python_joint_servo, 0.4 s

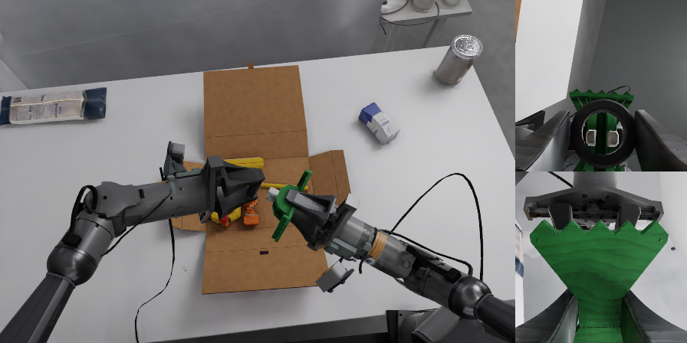R joints 46 65 -15 -29 -59 -54, 212 -59 290, 54 82 18, 12 -28 95, 27. L joints -22 77 -58 -82 55 2, 251 0 300, 18 -94 -28, 16 -25 95, 43. Camera -2 3 875, 43 -3 -90, -12 -99 -3
right.servo_j([0.807, 1.138, -0.263, -0.509, -1.034, -0.947])
right.gripper.move(0.027)
left.servo_j([-0.387, 1.348, -1.010, -1.431, 0.955, 0.027])
left.gripper.move(0.043)

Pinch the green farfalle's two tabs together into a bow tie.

right.gripper.move(0.000)
left.servo_j([-0.427, 1.338, -1.004, -1.435, 0.916, 0.018])
left.gripper.move(0.000)
